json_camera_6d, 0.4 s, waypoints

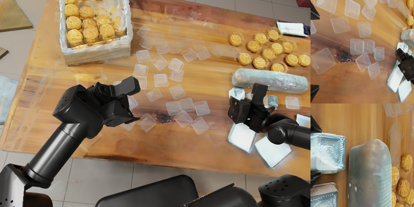R 393 -19 1124, -8 -40 92, 99 10 13, 61. L -71 11 888, 57 14 81, 23 92 -33, 98. Camera 990, 16 -36 -92
{"right": {"position": [0.393, -0.019, 1.124], "rotation": [0.142, -0.913, -0.382, 0.987, 0.100, 0.129], "gripper": 0.061}, "left": {"position": [-0.071, 0.011, 0.888], "rotation": [0.789, -0.372, -0.488, 0.231, 0.917, -0.326], "gripper": 0.098}}

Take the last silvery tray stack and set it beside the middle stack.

{"right": {"position": [0.393, -0.014, 1.137], "rotation": [0.143, -0.912, -0.383, 0.987, 0.101, 0.127], "gripper": 0.021}, "left": {"position": [-0.071, 0.011, 0.888], "rotation": [0.789, -0.374, -0.487, 0.232, 0.916, -0.326], "gripper": 0.098}}
